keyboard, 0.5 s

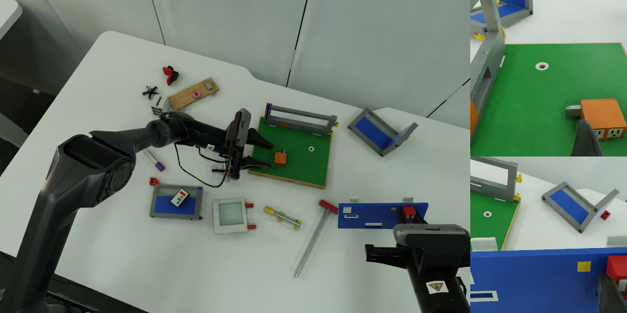R 299 523 106, 17 50 85, 97 -24 -5, 16. L 75 682 299, 93 33 -17, -19 1 -98, 47. Camera 733, 0 92 40, 100 0 0

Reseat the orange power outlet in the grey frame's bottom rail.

R> x16 L> f1 s1
